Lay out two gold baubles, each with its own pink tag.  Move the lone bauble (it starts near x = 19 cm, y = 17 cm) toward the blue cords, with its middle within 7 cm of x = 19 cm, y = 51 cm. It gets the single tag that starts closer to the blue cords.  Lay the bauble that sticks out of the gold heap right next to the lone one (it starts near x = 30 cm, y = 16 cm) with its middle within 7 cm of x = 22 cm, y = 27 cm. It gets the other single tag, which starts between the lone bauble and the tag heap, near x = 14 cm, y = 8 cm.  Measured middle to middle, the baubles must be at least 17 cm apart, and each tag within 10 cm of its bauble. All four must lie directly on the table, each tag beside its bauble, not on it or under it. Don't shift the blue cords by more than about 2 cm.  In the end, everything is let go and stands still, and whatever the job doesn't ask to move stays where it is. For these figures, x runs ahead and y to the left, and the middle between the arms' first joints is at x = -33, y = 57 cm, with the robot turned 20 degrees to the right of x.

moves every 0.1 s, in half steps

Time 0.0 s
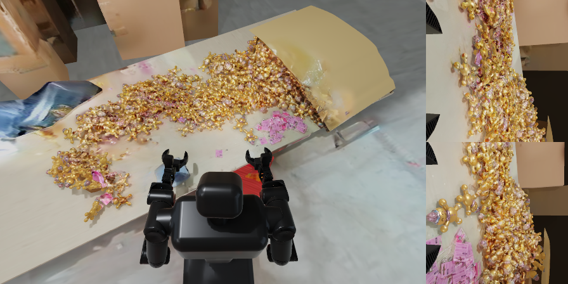C560 R560804415484527595599501517094e576798274 L448805413512528595599501487095e438798270

R500506515492500498500 L500504492493502502500
R500514527484500497500 L499508483487506502500
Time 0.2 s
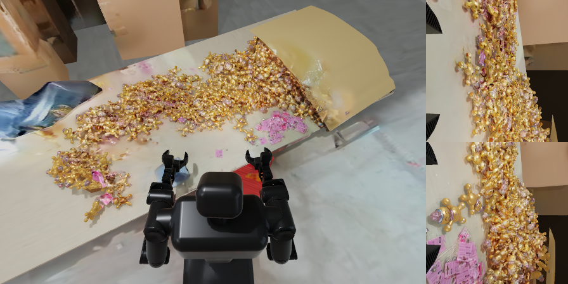C560 R561806417484532593599501516094e577798278 L448807412513532594599501486095e436798270

R497512545480498496494e534510588 L499504477482508505491e445490509
R497518553475498494494e540506610 L493504473479510508491e437488516
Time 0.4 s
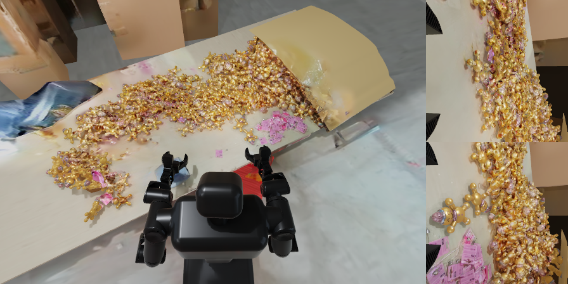C560 R560808421484541590599501517093e580799287 L448808409516540590598501482092e431797271

R501520561471498491491 L495504469476512510486
R498518564471498493493 L495506467475510507490
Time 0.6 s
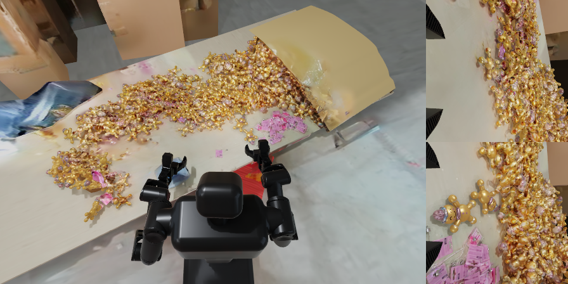C560 R560811427485551584598500517087e581799300 L448810405518549585598502478084e427796274

R499518565471498493492 L495502467475512507488
R498520564470498495495e507470629 L495502467474512509492e458494548
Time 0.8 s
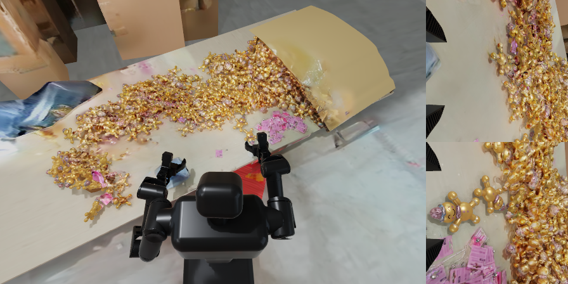C560 R560814433485561578598500518083e581797313 L448812401521558579596502473078e424796278

R495520565470498495493e506458625 L495502469476510510489
R504522564471498493494 L492504471476510510492
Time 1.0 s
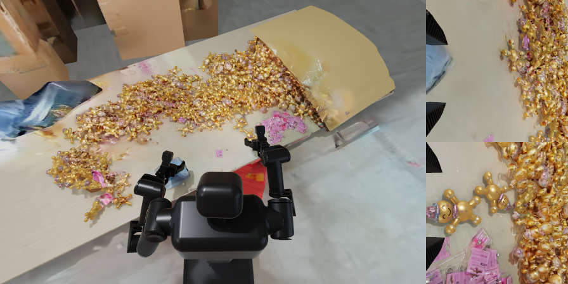C560 R560817439486570571598500519079e581793325 L448813397521566572595502469072e420796283

R499512539483498495500 L496500484486508504494
R499510531485498495494 L497496491489506503492
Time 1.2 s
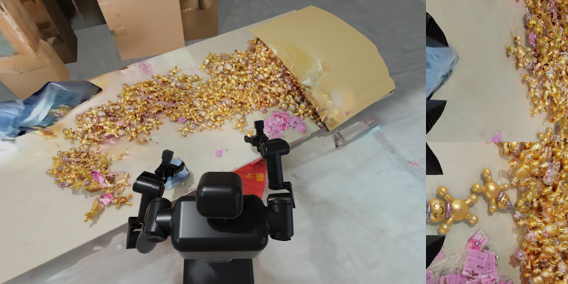C560 R560818443487574566598500520076e581789333 L448813395523570568594502466068e417795287

R499520531480498496495 L498506480484506504493
R501514538482500497500 L483506480481504507495e409448539
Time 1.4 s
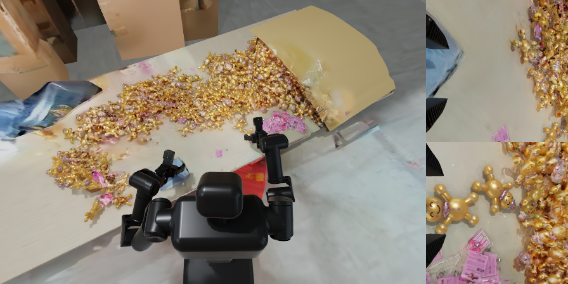C560 R560820446488578561598500520073e580785339 L449814393524573564593501464064e411792290

R499510523489500497500 L483502487486504506500e433456530
R499508518490500497500e512466535 L484502491488502505494e451466525
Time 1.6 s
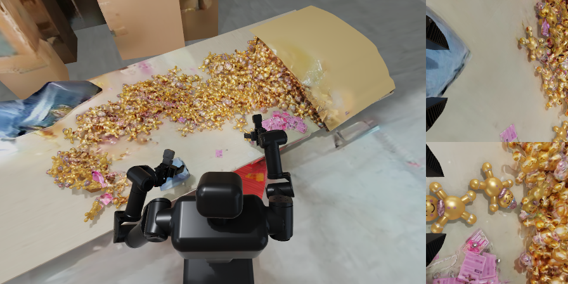C560 R559821449488581558598500520072e580782343 L448814391524577560593501462063e405788293

R499510516490500499500e517464534 L487504494491502503494
R509506517490500497500 L496506493493502502495
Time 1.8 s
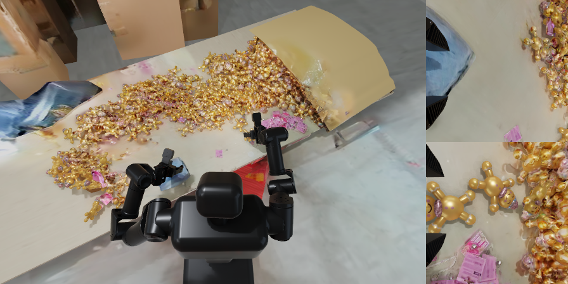C560 R560821450488583555598500520072e582779346 L447814391523579557592500462059e403786295

R502506515492500498500 L498504493495502503500
R500506515492500498500 L498504491493504502500e468472509
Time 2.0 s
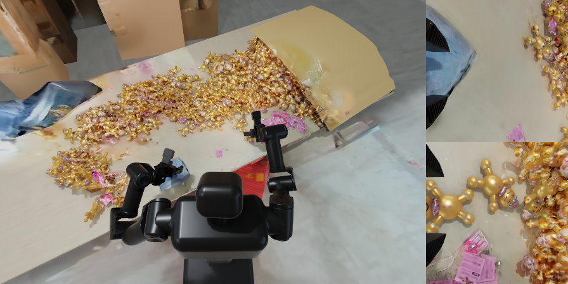C560 R560822452489584552598500520072e581776349 L447815390524580555592500461058e401784296

R500506513492500498500 L498504493493504502500e462464509
R500504513492500498500e511466526 L495506494493502502500
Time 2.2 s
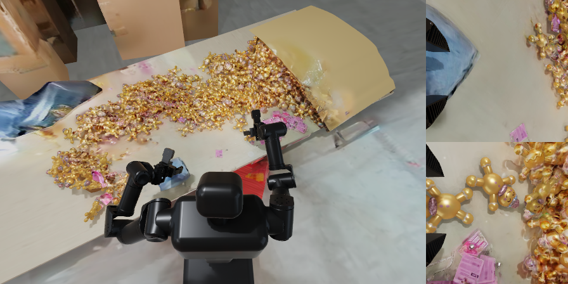C560 R559823453489586550598501520072e581774351 L447815389524581553592500460058e397781296

R500504508e518474518 L500506494
R509502505 Le479478500
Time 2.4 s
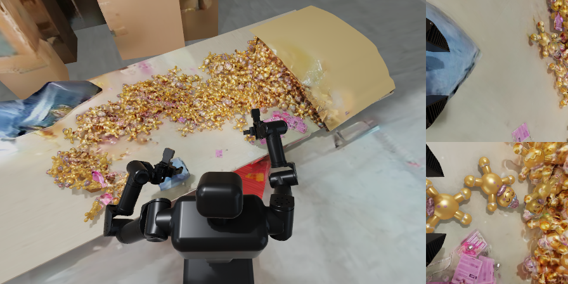C560 R560823454490587549598500520072e583771353 L447815389524582553592499460058e396780297

Le480478498
L499504496
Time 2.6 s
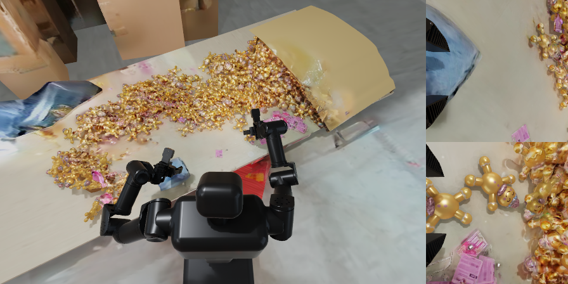C560 R560823454490587549598500520072e583771353 L446815389523582553592500460058e394778297

L503502497
hold
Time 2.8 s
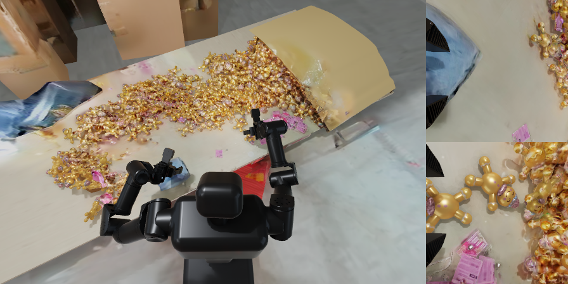C560 R560823454490587549598500520072e583771353 L446815389523582552592500460058e394778297

hold
R500512506
R498524512
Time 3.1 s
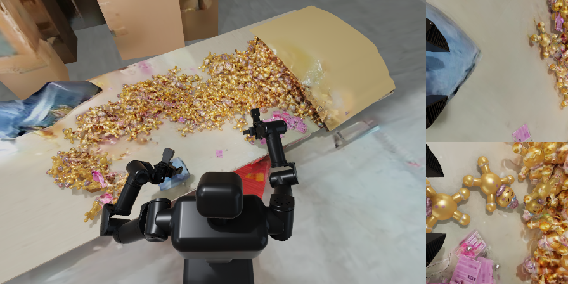C560 R559824455490586549598500520072e583771353 L446815389523582552591500460058e394778297

R500538515
R499546518
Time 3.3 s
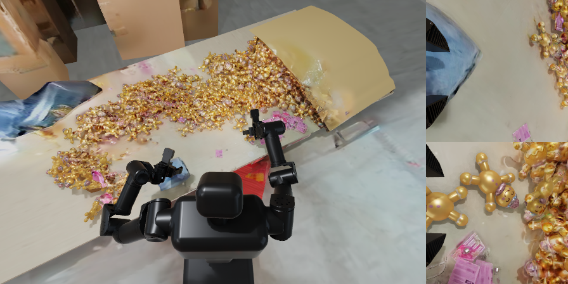C560 R559828457490586549598500520072e582770354 L446815389523582552591500460058e394778297

R500548515e504488507
R498544508e504490507
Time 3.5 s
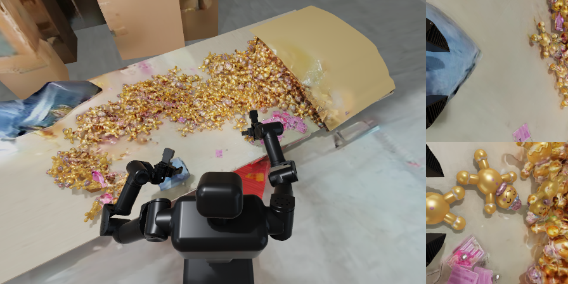C560 R558833458489586549598501520072e582769354 L447815389523582552591500460058e394778297

R507534504
R501524502
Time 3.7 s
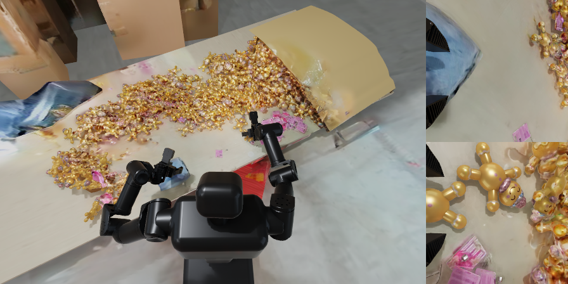C560 R559836459490587549598500520072e582769355 L447815389524582552591500460058e394778297

R501512502500502500460
R498504501500500500460
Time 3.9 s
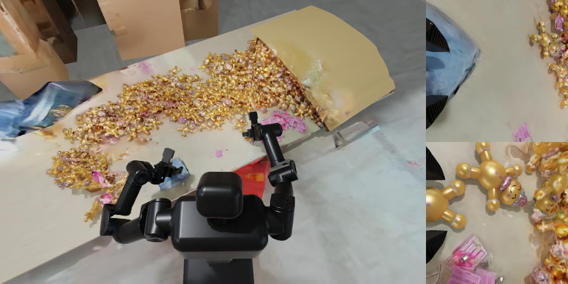C560 R559837459490587549598500520056e582768355 L447815389524582552591500459058e394778297

R498500499500500500467
R500502500500500500485
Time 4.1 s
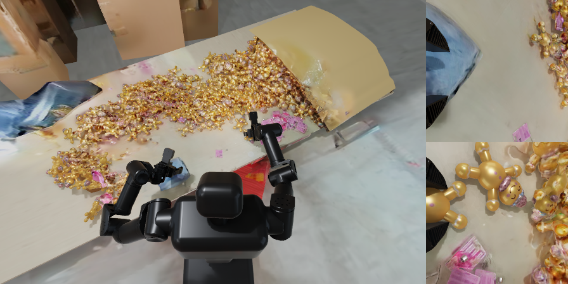C560 R559837459490587549598500520043e582768355 L447815389524582552591500459058e394778297

R501502498500500500489
R501502498500500500490
R501502498500500500490
R501486496
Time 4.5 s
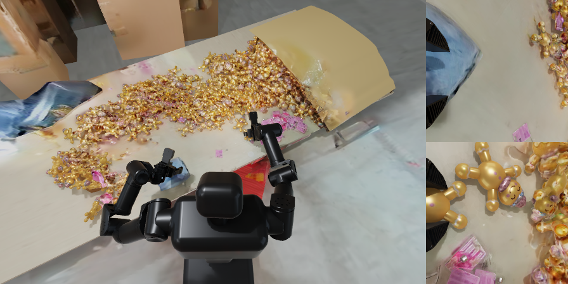C560 R559836459490587549598500520042e582769355 L447815389524582552591500459058e394778297

R501470496
R499448498
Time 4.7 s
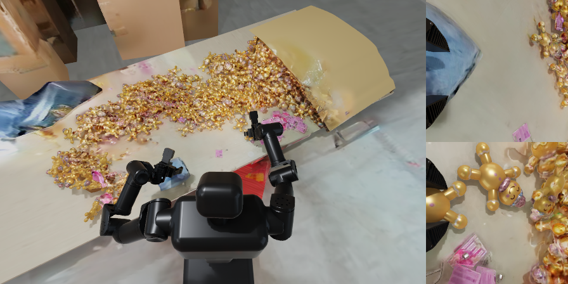C560 R559833458490587548598500520042e583768355 L447815389524582552591500459058e394778297

R499434498
R499452504e515484507
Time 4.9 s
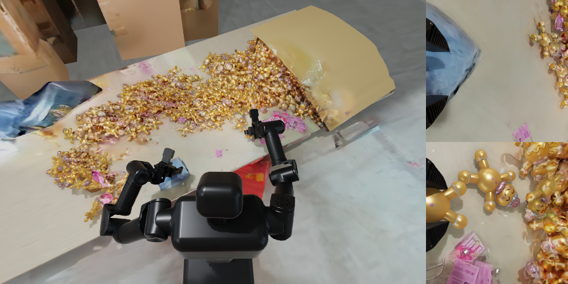C560 R558827458490587549598500520042e584767355 L447815389524582552591500459058e394778297

R501480504e513488504
R506502500
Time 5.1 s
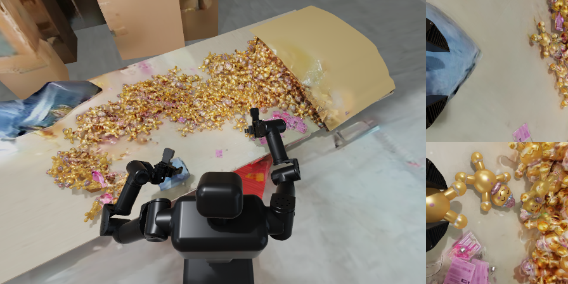C560 R559826458490586549598500520042e585766355 L447815389524582552591500459058e394778297

hold
hold
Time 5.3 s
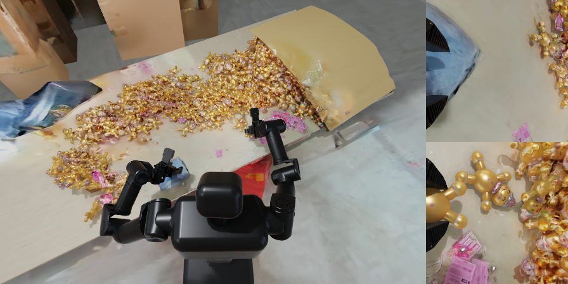C560 R559826458490586549598500520042e585766355 L447815389524582552591500459058e394778297

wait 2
R485500495500496500490
R470500489500494500490
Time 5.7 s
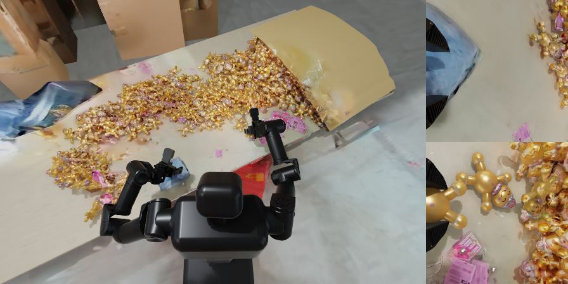C560 R558826457490586549598500521042e585767355 L447815389524582552591500459058e394778297

R449500481500490500490
R438500477500488500490
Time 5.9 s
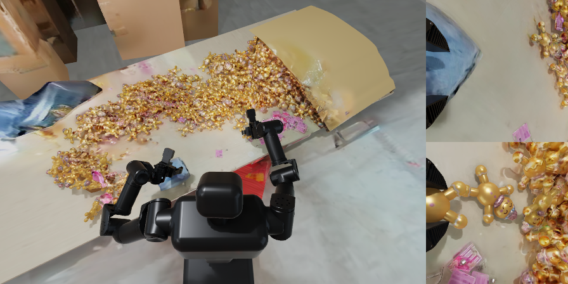C560 R552826455488587549597500524042e584768355 L447815389524582552591500459058e394778297

R434498476500486500490e496504499
R433500474500486500490e498500499
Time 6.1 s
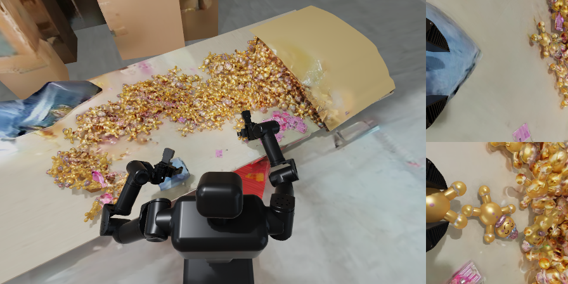C560 R545827452485587548596501529042e583769354 L447815389524582552591500459058e394778297

R442500478501488498490
R435498479500486500490
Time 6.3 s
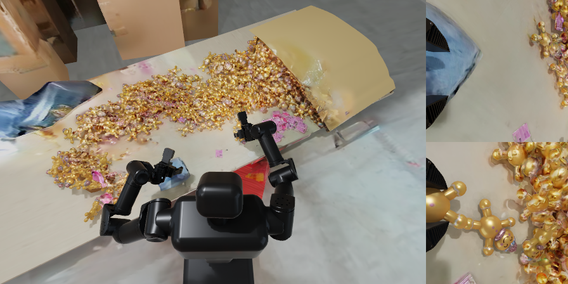C560 R539826451484587547594500533042e582769354 L447815389524582552591500459058e394778297

R431500473500486500490
R433500474500486500490
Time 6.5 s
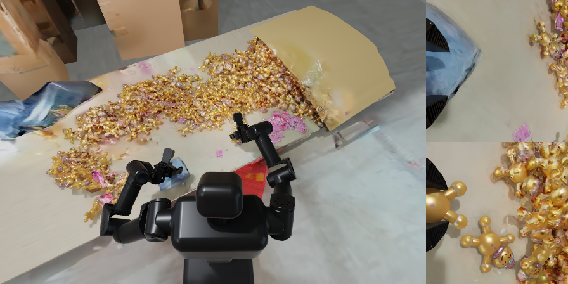C560 R532826448481587546593500537042e580770355 L447815389524582552591500459058e394778297

R431500473500486500490e496494507
R433500474500486500490e500488508
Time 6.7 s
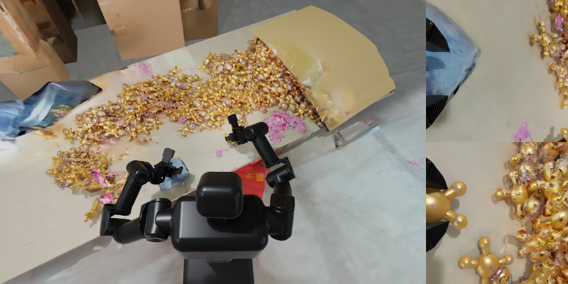C560 R525826445478587545591501542042e579769355 L447815389524582552591500459058e394778297

R442498478501486498490
R438498477500486500490
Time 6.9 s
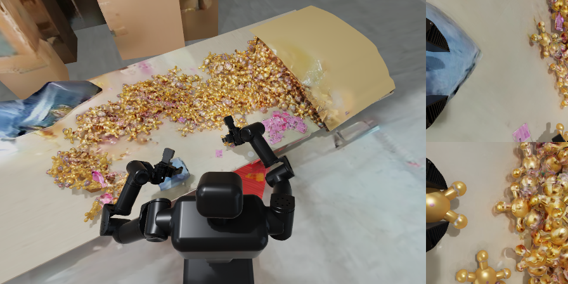C560 R519827443477587544589500546042e578769356 L447815389524582552591500459058e394778297

R432496475502486501490
R432498475500486500490
